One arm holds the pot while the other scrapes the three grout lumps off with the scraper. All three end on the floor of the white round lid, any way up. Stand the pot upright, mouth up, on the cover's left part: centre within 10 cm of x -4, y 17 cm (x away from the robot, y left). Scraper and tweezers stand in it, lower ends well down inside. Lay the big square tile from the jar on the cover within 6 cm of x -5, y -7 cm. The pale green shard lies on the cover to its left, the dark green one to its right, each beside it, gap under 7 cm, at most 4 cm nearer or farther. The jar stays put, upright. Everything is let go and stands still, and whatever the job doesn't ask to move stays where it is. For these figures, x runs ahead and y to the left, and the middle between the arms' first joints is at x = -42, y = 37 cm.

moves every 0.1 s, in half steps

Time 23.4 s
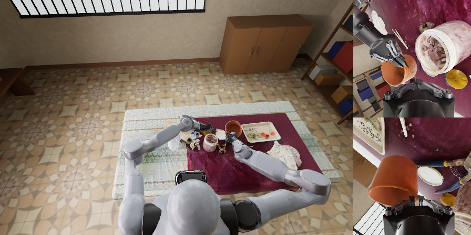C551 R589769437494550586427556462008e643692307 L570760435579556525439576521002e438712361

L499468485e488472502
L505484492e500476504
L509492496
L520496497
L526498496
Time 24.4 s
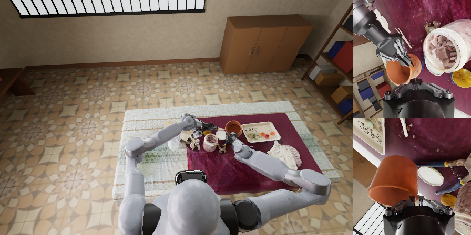C551 R590769437494550587427556462008e643692307 L573758434579556525439576521002e440708362

L506498493
L508498493
L506498493
L506498493
L506498493
L506500493
L505498496
L505498496
L505500496
L503500497
L503498497
L503498497
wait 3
L501500497
L500502496
L500504496
L502504493
L503508497
L504510505e508492503
L501516508e510494503
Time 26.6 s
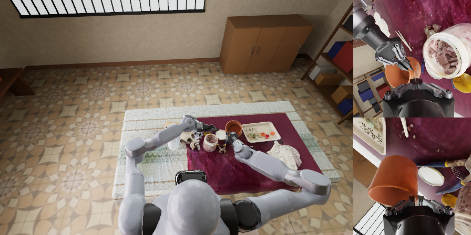C551 R590769438494550587426557463008e643692307 L574760432579557524439576521002e441709362

L493518515
L483518523
L478524526
L474526527
R504502500 L474528527
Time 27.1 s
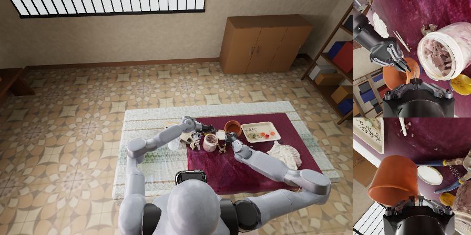C551 R588769437493550586427556462008e643692308 L574764434580555523441577522002e441710362

R507500502 L475526524500496504498
R509500501 L474524523500496506498
R509502501 L474516523501494504498
R509500501 L476512522501494504498
R507500502 L476512522501496504498
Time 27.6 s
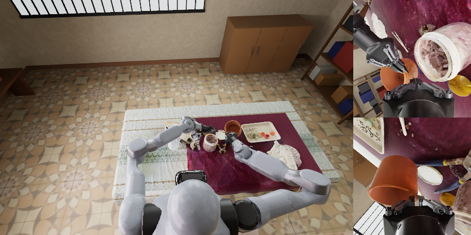C551 R588769437493550586427556462008e643692308 L574766434580556522440577522002e442711362

R504500500 L476510522501496504498
L476510522501494504498
L480508516
L488506509
L495502504
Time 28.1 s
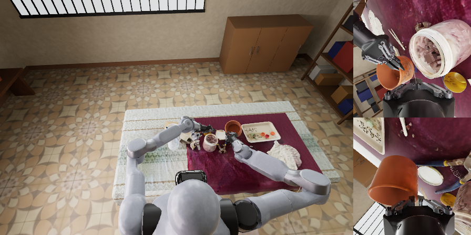C551 R589769437493550586427556462008e643692308 L571767436579557524439576521002e441711362

L497502503
L497502503
hold
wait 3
L499490496
L497482493
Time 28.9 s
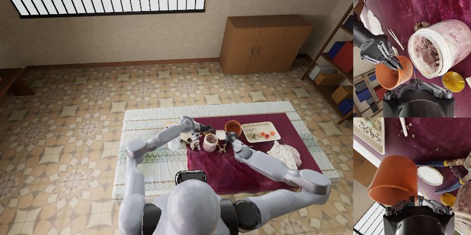C551 R589769437494550586427556462008e643692308 L570767436578557524438576520002e441710362

L499462487
L499452481
L500456483
L501468487
L505482492
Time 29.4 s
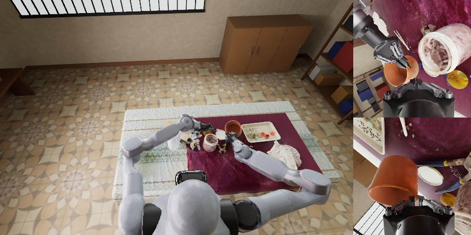C551 R589769437494550586427556462008e643692308 L569759433578557524438576520002e437707362

L509488496
L517494500
L523494500e522488507
L523500500e524490506
L519504504
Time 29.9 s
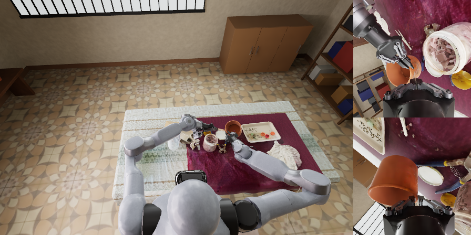C551 R589769437494550587427556462008e643692308 L573758433578557525438576521002e440705363

L517510504
L516512502
R496500500 L511512500
R492498501 L508512499
R489496500 L506510498
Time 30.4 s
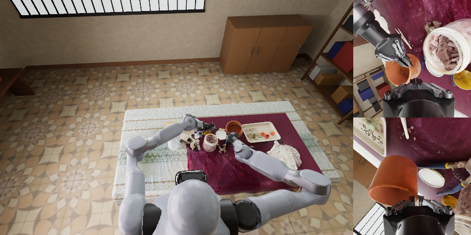C551 R590769437495550586427557463008e643692307 L574759435579557525439576521002e442706363

R489496500 L505510496
R494496502 L507508491
L510504488
L510504488
L510502488
L508502488
L508502488
L507502491
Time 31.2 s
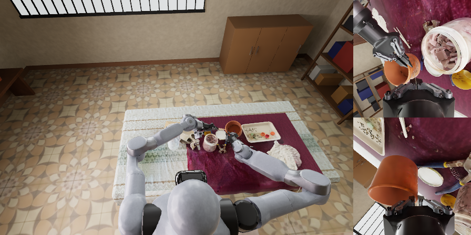C551 R590769437494550586426556462008e643692307 L574760436578557526438576520002e442706363

L505500492
L504500494
R497502497 L499496503
R497502497 L500496504
R497502497 L500496504
R497502499 L500496504
R497502499 L500496504
L500496504
L500496504
L499496503
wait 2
L494498502
L488500502
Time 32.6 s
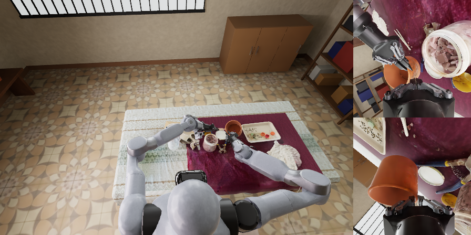C551 R589769438494549587427557463008e643692307 L575761434578557524438576521002e443707363

R500502500502496499493 L482498498501500502498
R504504500504492500493 L478496493500498504498
R511504502509486501492 L485488484498496507498
R517504506511480500492 L492484479499496509498
R522504507509484501492 L499486481501496508498
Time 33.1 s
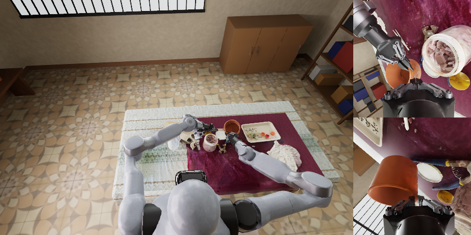C551 R588769438481544588431558456008e644693305 L572758432575561526435573518002e439704363

R521502505506490500493 L501490485500498506498
R513506501 L496496495
R513504501 L493498503
R511504500 L493502505
R509504501 L491504505
R508502499 L492504507
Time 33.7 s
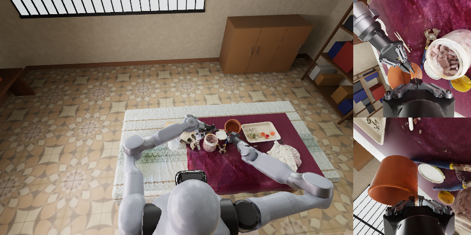C551 R589769439478542588433559455008e644693304 L573757429574562526433572518002e439703363

R506502500 L492504507
R506500500 L492504507
R506500500 L492504507
R504500500 L493504505
L495502504
L497502503
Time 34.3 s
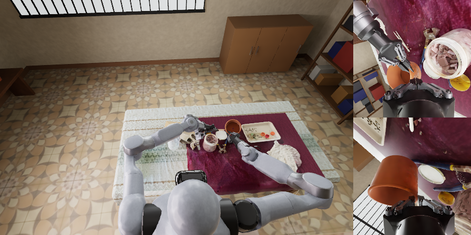C551 R590769439478542588433559455008e644693304 L572757430574562527433572518002e439703363

hold
hold
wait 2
L507502502
L516502502
L522504500
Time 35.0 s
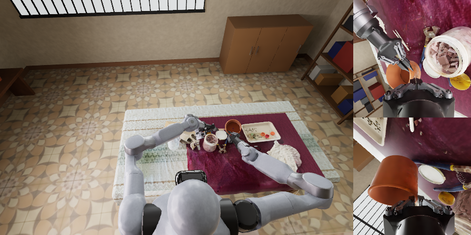C551 R590769439478542588433559455008e644693304 L573757431573562527433572518002e440703363

L522506500
L513506501
L509504496
L508500493
L508500493
L508500493
L508500493
L507500495
L507498495
L507498495
L505498496
L505498496
L503498497
L503498497
L503498497
L503498497
L503498497
L503498497
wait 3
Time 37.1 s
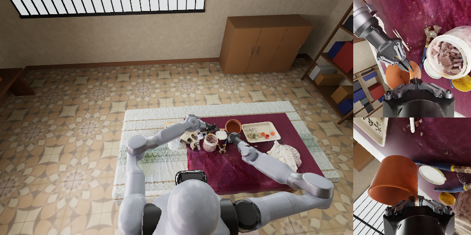C551 R590769439479542588433559455008e644693303 L575759432573562527432572518002e443703363

hold
L501500497
L501502497
L501504497
L502508499
L505512502
L504518505
R494498500 L499522509
R489494500 L492528512
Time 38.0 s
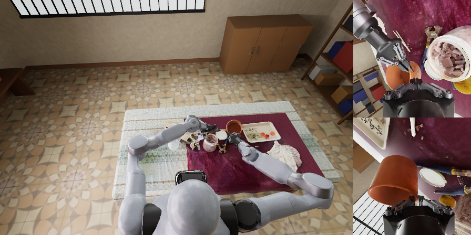C551 R592770439480543588433559456008e644693303 L577760431574561526434572518002e444704363

R487492501 L484534515
R484490502 L479536517
R482488503 L473540519
R480486503 L469538520500494504499
R478484504 L467538521500494506499e492518497
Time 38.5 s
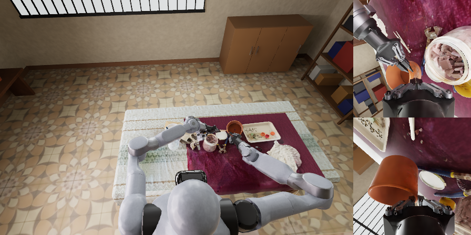C551 R593772438481544588433559456008e644693303 L577762431576559525436574519002e444706363

R478482504505496502493 L467534521500494506498
R478480504505496502492 L470532522498494507499
R479478506505496502492 L470530522499494509499
R479478506505496502492 L470530522501494508499
R479478506505496502492 L470530522501494508499
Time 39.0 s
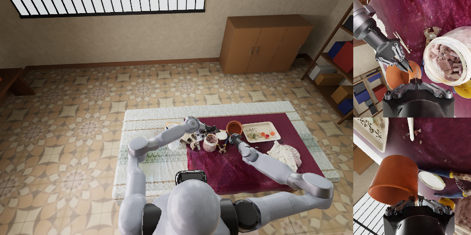C551 R593772438481544588433559456008e644693303 L577763431577559525436575520002e444708363

R479478506505496502492 L470530522501492508499
R479478506505496502492 L470528522501492508499
R479478506505496502492 L470530522499494509499
R479478506503496503492 L468530523499494509499
R479478506505496502492 L470528522501494508499
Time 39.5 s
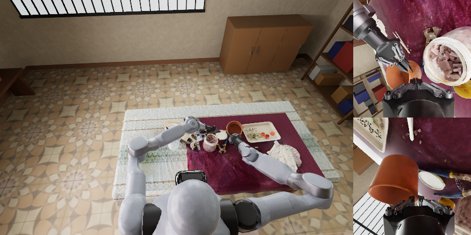C551 R593772438481544588433559455009e644693303 L577763431577559525436574519002e444708363

R479478506505496502492 L470528522501494508499
R479478506505496502492 L470528522501494508499
R479478506505496502492 L470528522501494508499
R481478505505496502492 L500500500500500500499
R481478505505496502492
R479480506505496502492 L496504501
R479482506503496503492 L496506501
R478482504503496503492 L496508501
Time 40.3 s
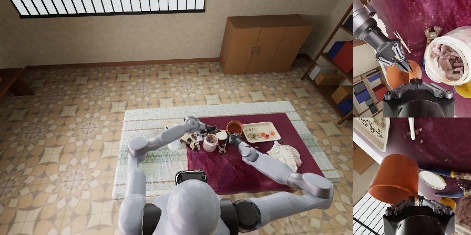C551 R593772438481544588432559456009e644693304 L577762431577559525436575520002e444708363

R478482504503496503492 L494508502
R478482504503496503492 L494508502
R476482505504496499492 L493508503
R474482506505498496492 L491508504
R468482506507500491492 L486506503
R464482505507502485492 L482506505
R461486504506502483492 L479508506
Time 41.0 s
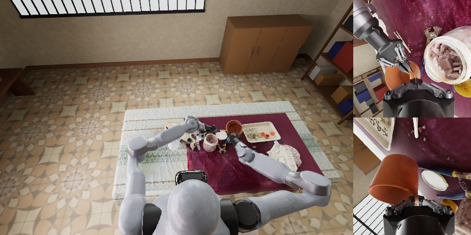C551 R592771439489543590437567460009e643693306 L576762431577559525437575520002e443708363

R461486504507500485492 L479508506
R465486503506500489492 L481508505
R468488501503498492492 L484508504
R473488502 L487508505
R475488503 L491508505
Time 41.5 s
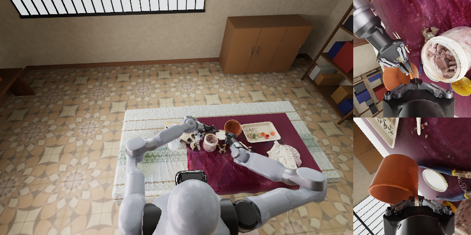C551 R589771439495542590442573463009e642693311 L574762431577559524437575520002e441707363

R477486502 L491508505
R477486502 L491508505
R477486502 L492508507
R477488502 L492508507
R477488502 L492508507
R489496500 L493502509
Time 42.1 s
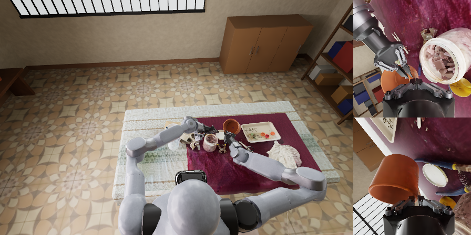C551 R586768439493541591442573463009e642693311 L574763431577560524436574520002e441708362

L495498508
L495498508
L494498507
L496498506
L496498506
L496498506
L497498503
L497498503
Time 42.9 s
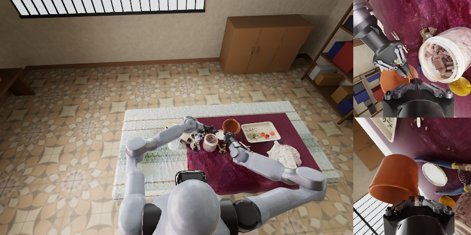C551 R586768439493541591442573463009e642693311 L574763432576560524436574519002e441708362

hold
R504502500
hold
L496502500
L489504498
R506502500 L485500495
R511504500 L485498493
R517506500 L490494495
